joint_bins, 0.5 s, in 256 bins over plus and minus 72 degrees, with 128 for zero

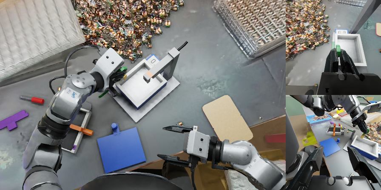R joints 3 -72 23 -38 42 -2 33, 157 -49 143, 17 92 -34, 98 -19 0, 60. L joints -43 37 -19 -7 -24 63 -26, 362 66 92, 53 -55 -65, -72 -69 0, 8. Camera 107 3 718, 28 0 -96, 2 -100 0

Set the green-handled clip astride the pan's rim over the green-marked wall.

128 128 128 128 128 128 128 191 130 127 127 131 130 123 128 0
